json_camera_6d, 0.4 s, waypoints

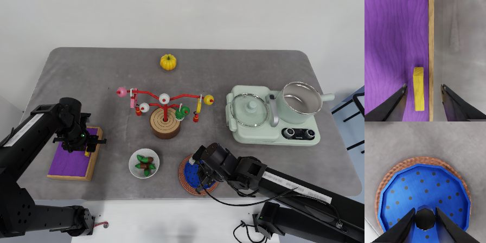R 74 170 693, -34 19 92, 64 -67 37, 21. L -348 103 724, -4 47 88, 100 6 1, 34. Camera 770, 4 -46 -89
{"right": {"position": [0.074, 0.170, 0.693], "rotation": [-0.688, -0.717, -0.113, 0.639, -0.672, 0.375], "gripper": 0.021}, "left": {"position": [-0.348, 0.103, 0.724], "rotation": [0.048, -0.878, 0.475, 0.998, 0.061, 0.012], "gripper": 0.034}}

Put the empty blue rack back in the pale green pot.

{"right": {"position": [0.175, 0.063, 0.633], "rotation": [-0.497, -0.868, -0.028, 0.826, -0.483, 0.290], "gripper": 0.000}, "left": {"position": [-0.320, 0.073, 0.646], "rotation": [0.100, -0.964, 0.247, 0.994, 0.107, 0.015], "gripper": 0.034}}
